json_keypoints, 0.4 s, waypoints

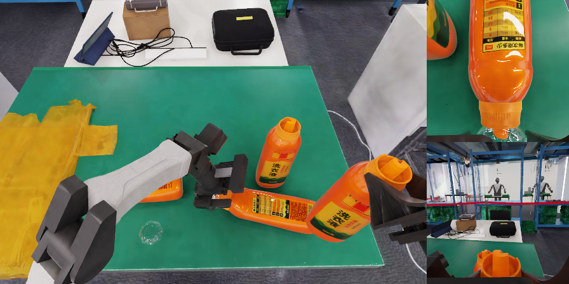R 289 -349 375, 98 18 11, 18 -98 -2, 49. L 404 -91 33, -9 -48 -87, -98 18 0, 74. Camera 108 -92 715, 58 0 -81, 2 -100 1
{"right": {"points": [171.7, -370.3, 361.1, 282.8, -315.1, 375.4, 295.2, -382.6, 374.3]}, "left": {"points": [414.7, -33.5, 137.8, 357.7, -82.6, 33.2, 449.9, -99.4, 32.8]}}

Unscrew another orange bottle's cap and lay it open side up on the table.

{"right": {"points": [171.8, -370.3, 361.0, 286.6, -335.6, 374.9, 291.5, -362.2, 374.5]}, "left": {"points": [414.4, -33.2, 137.2, 377.2, -85.8, 32.5, 429.5, -95.3, 32.2]}}
